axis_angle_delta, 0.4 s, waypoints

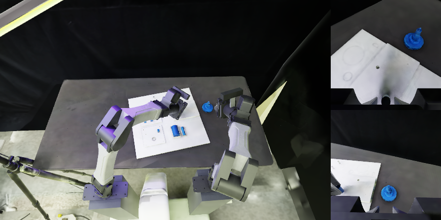R 325 -311 140, 88 23 -42, 26 -97 0, 26. L 367 -114 43, 49 -50 -71, -71 -71 0, 33. Camera -196 -26 926, 56 -2 -83, -6 -100 -2

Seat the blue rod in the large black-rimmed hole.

right position: 0.0 0.1 -0.1; rotation: -0.10 0.99 0.09 0.3; gripper: 2.6
left position: 0.0 0.0 1.6; rotation: -0.04 -0.77 0.64 0.4; gripper: 0.0
